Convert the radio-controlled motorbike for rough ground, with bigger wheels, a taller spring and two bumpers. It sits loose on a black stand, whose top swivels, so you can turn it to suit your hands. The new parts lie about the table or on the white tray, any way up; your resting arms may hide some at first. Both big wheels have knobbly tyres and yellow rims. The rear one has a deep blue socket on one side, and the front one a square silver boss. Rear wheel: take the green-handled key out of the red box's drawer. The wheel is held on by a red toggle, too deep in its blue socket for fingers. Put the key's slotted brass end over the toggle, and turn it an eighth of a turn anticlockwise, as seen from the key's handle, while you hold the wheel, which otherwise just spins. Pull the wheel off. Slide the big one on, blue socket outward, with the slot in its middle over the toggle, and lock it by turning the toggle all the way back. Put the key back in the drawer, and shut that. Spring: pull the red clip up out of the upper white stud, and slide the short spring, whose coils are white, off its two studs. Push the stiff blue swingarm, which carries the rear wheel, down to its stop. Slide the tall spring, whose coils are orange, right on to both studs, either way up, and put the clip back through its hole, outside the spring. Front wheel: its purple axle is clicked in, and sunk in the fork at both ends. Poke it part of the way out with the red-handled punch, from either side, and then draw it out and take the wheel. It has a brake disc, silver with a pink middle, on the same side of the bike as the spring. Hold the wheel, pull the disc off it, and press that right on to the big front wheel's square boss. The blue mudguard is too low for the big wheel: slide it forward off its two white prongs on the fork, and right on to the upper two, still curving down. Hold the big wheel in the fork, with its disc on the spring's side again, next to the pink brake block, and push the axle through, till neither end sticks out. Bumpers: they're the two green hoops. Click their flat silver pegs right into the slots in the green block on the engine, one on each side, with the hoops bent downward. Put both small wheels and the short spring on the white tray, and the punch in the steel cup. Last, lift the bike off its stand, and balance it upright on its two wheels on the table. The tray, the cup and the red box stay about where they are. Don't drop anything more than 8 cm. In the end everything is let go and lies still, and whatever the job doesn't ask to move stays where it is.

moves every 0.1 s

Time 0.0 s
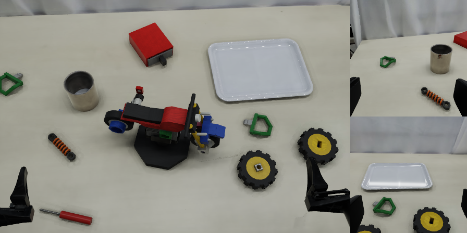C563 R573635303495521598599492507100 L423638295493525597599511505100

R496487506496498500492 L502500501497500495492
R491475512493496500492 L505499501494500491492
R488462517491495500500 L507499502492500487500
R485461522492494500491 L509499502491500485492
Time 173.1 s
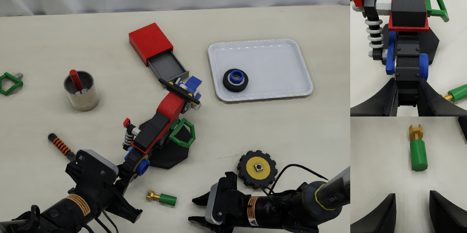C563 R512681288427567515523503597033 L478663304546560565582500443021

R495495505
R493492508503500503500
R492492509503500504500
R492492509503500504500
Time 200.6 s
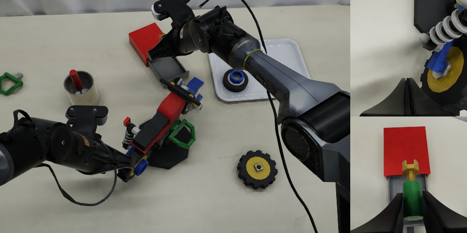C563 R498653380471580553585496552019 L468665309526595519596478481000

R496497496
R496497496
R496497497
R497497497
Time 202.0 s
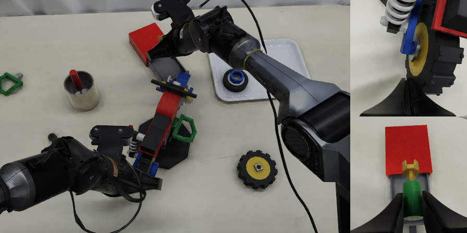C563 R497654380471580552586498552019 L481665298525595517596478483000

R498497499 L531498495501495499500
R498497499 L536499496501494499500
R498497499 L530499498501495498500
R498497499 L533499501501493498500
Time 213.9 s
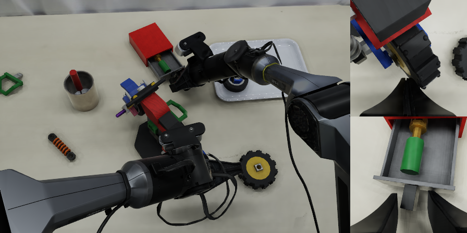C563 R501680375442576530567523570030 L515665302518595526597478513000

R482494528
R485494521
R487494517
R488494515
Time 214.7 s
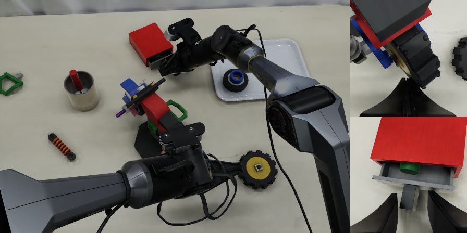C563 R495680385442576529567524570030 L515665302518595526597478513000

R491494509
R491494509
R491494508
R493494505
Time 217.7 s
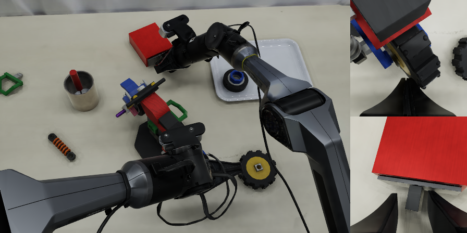C563 R492680387442576530567523570030 L515665302518595526597478513000

R499497504
R499498503
R500498503
R499498503
R499498503
R499498503
R499498503
R499498503
R499498503
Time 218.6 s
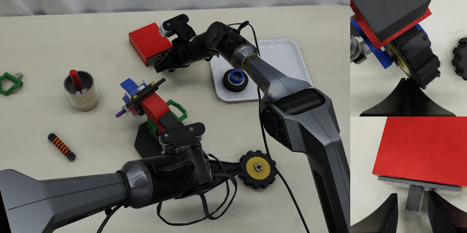C563 R492680387443576530567523570030 L515665302518595526597478513000

R499498503
R500498502
R500498502
R500499502
R500498501
R500498502
R500498502
R500498502
R500498502
R500498502
R500498501
R506487492 L486481500505503497514
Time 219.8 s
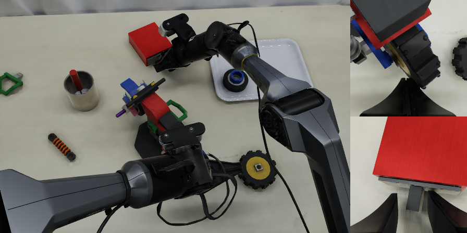C563 R492679387442576530567523570030 L515665302519595526597477513002

R512475483 L472461499510506493508
R515459481503501501500 L462449501515508490506
R515448483504501502500 L459446504517509488500
R514442482504501502500 L460452506518508487508
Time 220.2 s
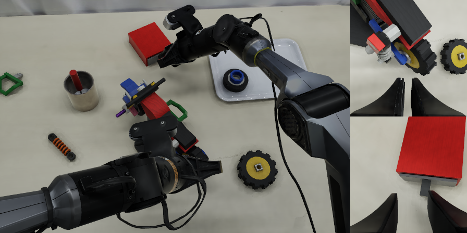C563 R494665382441573534567521571030 L504648301532587539594465501011

R513440478504501501500 L461456506519508487506
R509444468 L465460505519507486508
R505450458 L467462505519507486506
R500465454496499497500 L472468504517506488509
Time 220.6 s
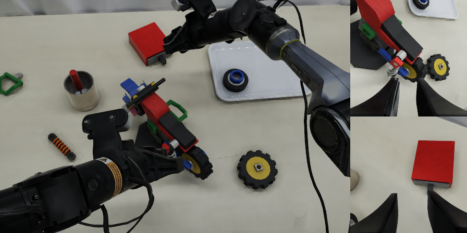C563 R497643375441570540568518571030 L492634302548570552586452485022

R495478452495498496500 L477474502516505490506
R494487451493497495500 L480478501514504492500
R498497463493498496500 L486486501510503495500
R499499462493498496500 L487486500510502495506
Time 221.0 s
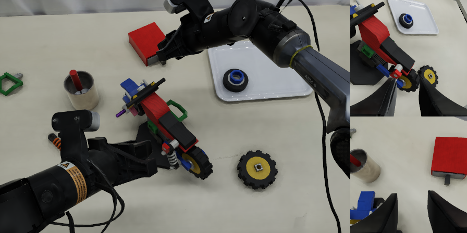C563 R495635363442572537567517572030 L487627303556557560581447474028

R499500458493498495500 L485485499511502494506
R498499452493498494500 L483483498512502493500
R498501462493498495500 L487487499509502495500
R500503461493499494500 L488488498510502495506
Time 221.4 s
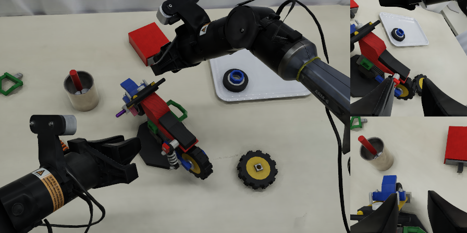C563 R493631352444575534567517572030 L482621302561546565577446466033

R501506457493499493500 L487488498512502495506
R502507451492499492500 L485486497513502494500
R502507461493499493500 L489490497510501496500
R504508460493500492500 L491492497511502498500
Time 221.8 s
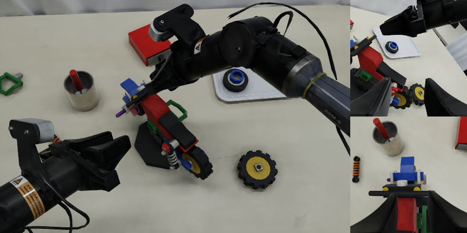C563 R492630340447579531567516572030 L478617301564534569573446458037

R507510457494500491500 L491494497513502498500
R509511451493501490500 L491494497515503499500
R508510462494500491500 L493495497512502499500
R510511462495501491500 L499503499511504502500
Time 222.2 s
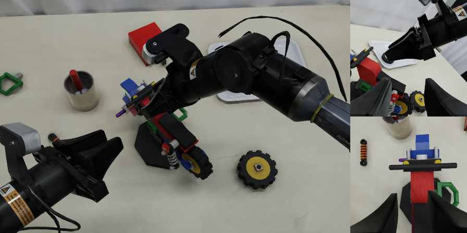C563 R492630328453583528568514572030 L476615300567524570571451449037

R512512459496501489500 L503511501510506505500
R515514453496502488500 L506516502511507507500
R514512463496502489500 L506514501508506506500
R516513469497503490500 L510524504502506507500
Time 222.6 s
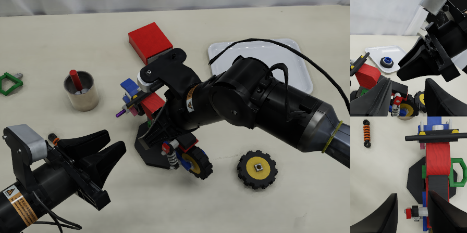C563 R494631316460587528570509571030 L478618301570520568569461439037

R517514470499503490500 L514534507498507509500
R519516468500504489500 L517542508497509511500
R516514475499503490500 L512532505498507509500
R512519487499502492500 L511532503496507508500
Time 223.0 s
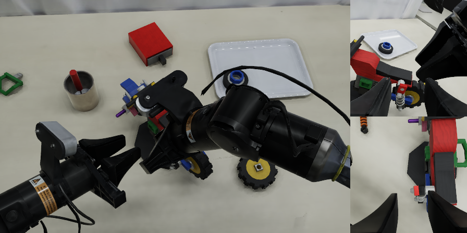C563 R496632308466589530572503569030 L482628303574529561568466435037

R508523497499501494500 L512538503493507508500
R506528500499501495500 L514542504492508509500
R504524502499501496500 L510532503494506507500
R505519501499501496500 L510529503494505506500
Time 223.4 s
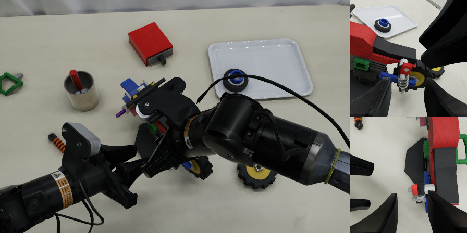C563 R497637308468590531572502569030 L486641304575541552566466433037

R506514499499501496500 L510527503495504505500
R507512499498501497500 L510528503495504504500
R507512498498500497500 L508524503495503503500
R507512498498500496500 L506514502497502502500
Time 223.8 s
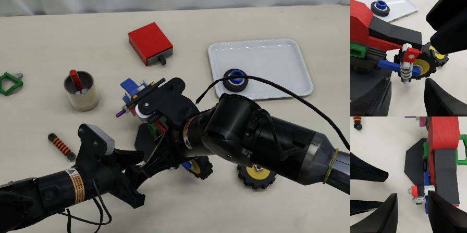C563 R497637309468589531573502569030 L489649304575548546564465432037

R506511497498500496500 L507509504
R506511497498500496500 L508508505
R507511497498501496500 L509508506
R507511498498501496500 L508506506
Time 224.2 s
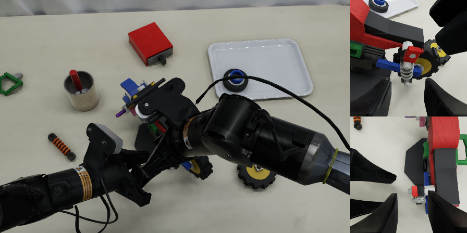C563 R497637309468589531573502569030 L491652305575549545564465431037

R507511498498501496500 L507505505
R507511498498500496500 L507506505
R507511498498500496500 L507506505
R507511498498500496500 L506505505
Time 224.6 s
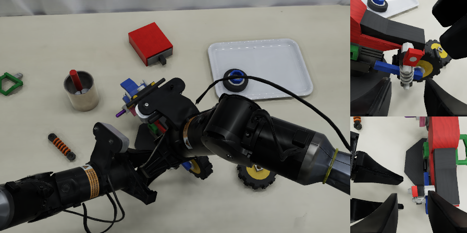C563 R497637309468589531573502569030 L493654307575550545564465431037

R507511498498501496500 L503503503
R507511498498501496500 L501502502
R506510497498500497500 L501501502
R507510498499500497500 L501501501
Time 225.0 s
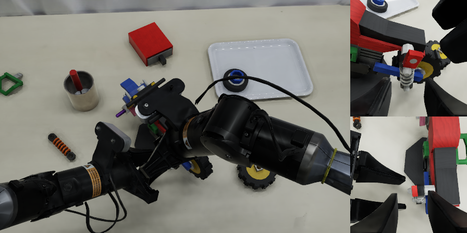C563 R497638309469590531573501569030 L494654307575549545564465431037

R506509498499500497500 L500501501
R505508498499500497500 L500502502
R505506499 L500502502
R505507499 L500502502
R505507499 L500501502
R505507499 L500501502
R505506499 L500501502
R505506499 L499502501
R505506499 L499502501
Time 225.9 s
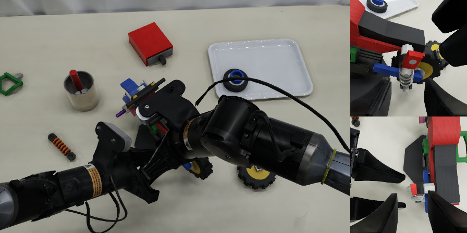C563 R497638308469590531573501569030 L494654307575549545564465431037

R505506499 L499502501
R504506499 L499502501
R504505499 L499502501
R504505499 L499502501
R504505499
R504505499
R504505499
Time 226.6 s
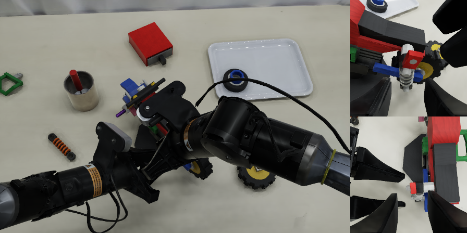C563 R498639308470590531573501569030 L494654307575549545564465431037

R503504500
R502502500
hold
R501501500
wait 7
R499507502
R497512504499501500500
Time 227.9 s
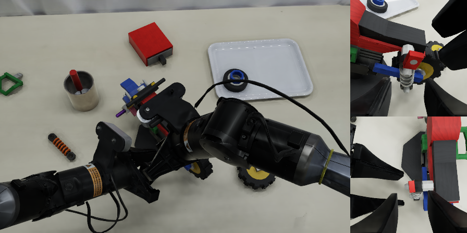C563 R498641308472591530572500569030 L494654307575549545564465431037

R496513504
R495511504
R495509505
R495508505
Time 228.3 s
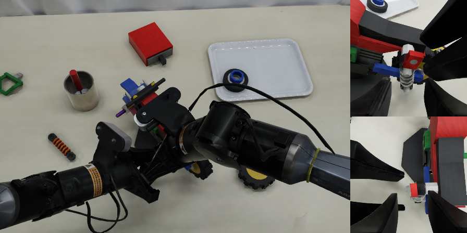C563 R497645309473592529572500569030 L494654307575549545564465431037

R496508506
R497505505
R497505505
R496506505
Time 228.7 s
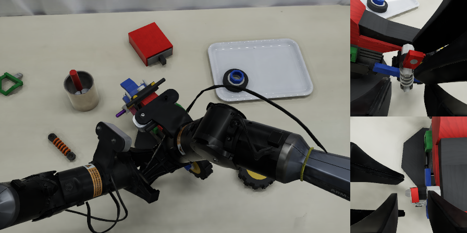C563 R496647309472592529572500569030 L494654307575549545564465431037

R497505505
R498502504501501502470
R498500503501501502470
R498499503501501502485
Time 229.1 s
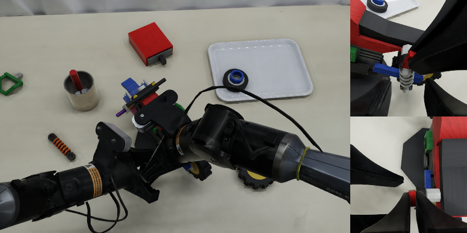C563 R496648310473592529572500569006 L494654307575549545564465431037

R498499503501501502495
R498499502501501502495
R498499502501501502495
R498499502
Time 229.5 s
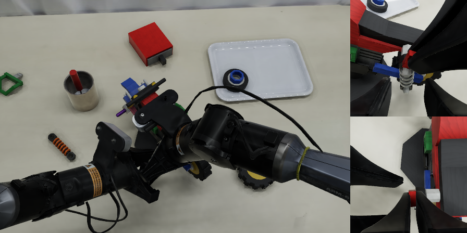C563 R496648310473592530573500569006 L494654307575549545564465431037

R498499502
R498499502
R498499502
R498499502
R499499502
R499500502
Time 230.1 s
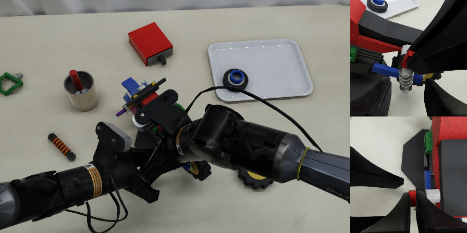C563 R496648310472591530573500568006 L494654307575549545564465431037

hold
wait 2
R499490501500500502495
R498480501500499503495
R498476500
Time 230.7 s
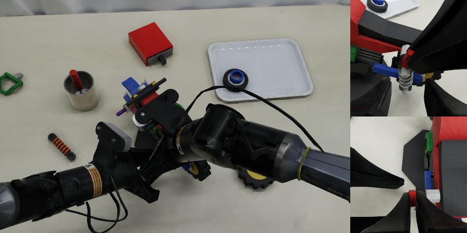C563 R496647310471591530573501568006 L494654307575549545564465431037

R498473500
R501477501501500501495
R504482502500500500495
R515481505
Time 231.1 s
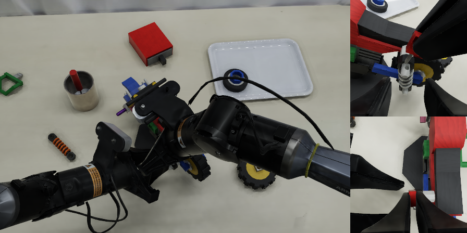C563 R496642311470591530573501568006 L494654307575549545564465431037

R526480507
R534481508500500499495
R535485507
R531491505
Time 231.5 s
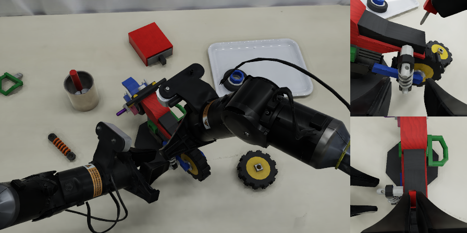C563 R506637317470590533574500567006 L494654307575549545564465431037

R527494503498498498494
R522495501497498499495
R518496499497498499494
R515496498
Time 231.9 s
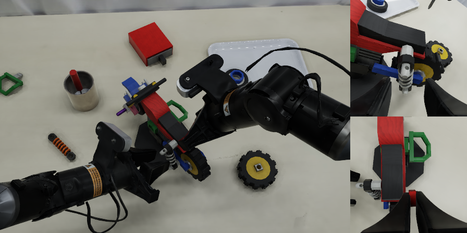C563 R512636320471590532574499568006 L494654307575549545564465431037

R512497497
R511497496
R510497496
R510497496
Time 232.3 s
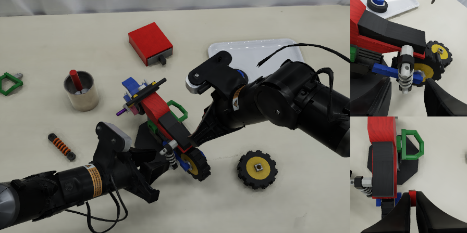C563 R516636321471590532573499568006 L494654307575549545564465431037

R509497496
R507497495
R504497493
R502498493
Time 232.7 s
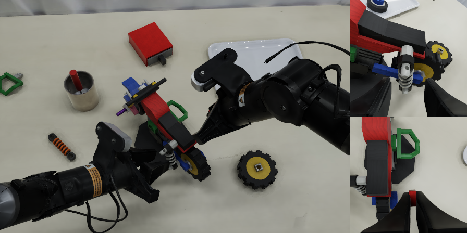C563 R517635322471590532573499568006 L494654307575549545564465431037

R501498492
R501498493
R501498493
R501498493
R501498493
R501498493
R501498494
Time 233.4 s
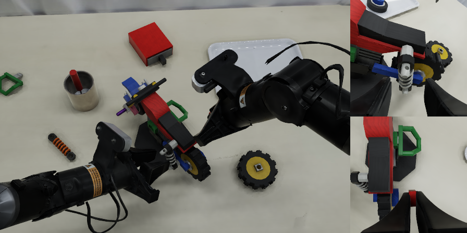C563 R518635321471591530573500568006 L494654307575549545564465431037

R500498496
R500499499
hold
hold
L505504503499501500500
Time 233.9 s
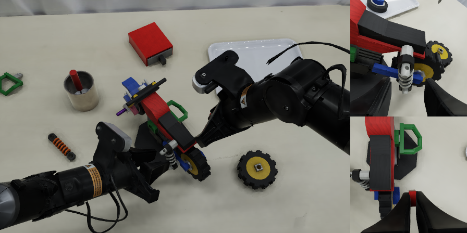C563 R518635320471591530573501569006 L494654307575549545564465432037

L509507505499502500500
L511506507
L511503507501503499500
L510502507501503499500
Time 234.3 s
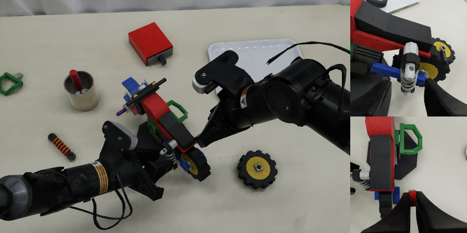C563 R518635320471591530573501569006 L496658309575551543563464432037

L510501506501503499500
L510501506501503499500
L508500505
L508500505
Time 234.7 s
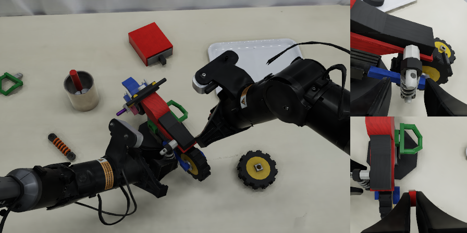C563 R518635320471591530573501569006 L499659310576551541562463431037

L508500505
L507499504
L505497503502500499463
L504496502502500499463
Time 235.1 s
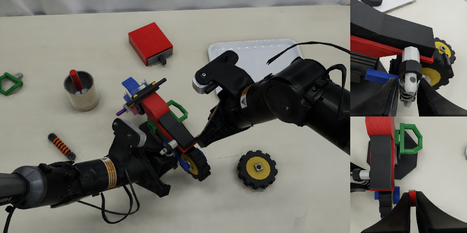C563 R518635320471591530573501569006 L500660310577550540561464430020

L503496502502500499478
L501497503501499500482
L501497503501499500482
L501498503501499500482
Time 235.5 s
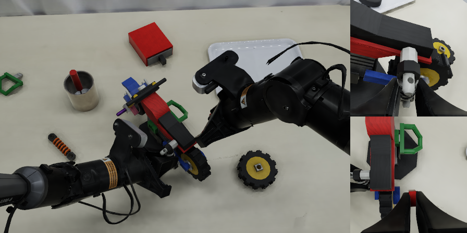C563 R518635320471591530573501569006 L500660310577550540561464429018

L501497504
L500497504
L500498504
L501498503
L501497503
L501497503
L500497504
L500498504
L500497504
L501497503
L501498503
L501497503
L501497503
L494498498
L489498494
L489498494
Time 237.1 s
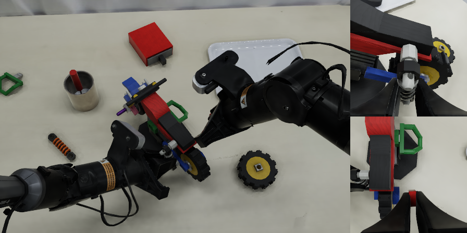C563 R518635320471591530573501569006 L499660309577550541561464430018

L489498493
L489499492
L490499493
L491498494
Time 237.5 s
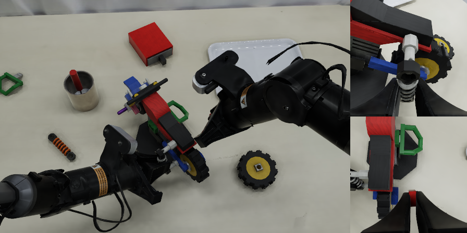C563 R518635320471591530573501569006 L496660307576549541561464430018

L492498494500501501490
L492499494
L494498494
L497497496
